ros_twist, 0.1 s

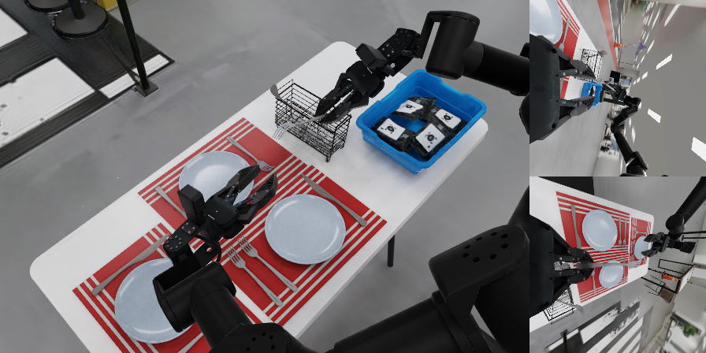R 524 -55 229, 30 67 -68, 95 -17 25, 13. L 485 169 245, 11 -99 5, -98 -10 19, 45. Camera 38 577 1059, 44 -40 -80, -68 -73 -1

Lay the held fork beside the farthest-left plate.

right_twist: {linear: {x: -0.039, y: 0.036, z: -0.047}, angular: {x: 0.26, y: 0.07, z: -0.05}}
right_gripper: {position: 0.000}
left_twist: {linear: {x: 0.025, y: -0.109, z: 0.030}, angular: {x: -0.37, y: 0.02, z: 0.03}}
left_gripper: {position: 0.046}
